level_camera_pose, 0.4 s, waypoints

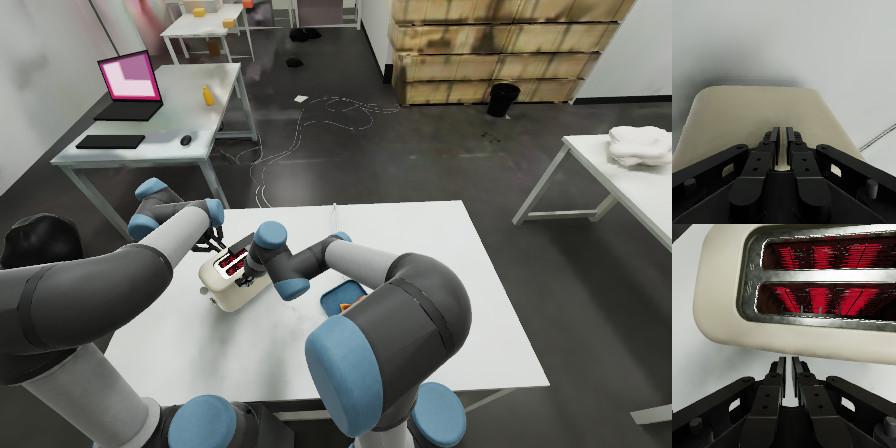R -284 800 457, -42 90 6, 56 21 80, 8. L -405 790 579, 43 90 -6, 56 -21 80, 8. Camera 973, -1 75 66, 100 1 0
R429700364458590506556521580008 L399697395543590494556479580008

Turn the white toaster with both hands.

R437698365456590502545520587008 L404698390544590498545479587008
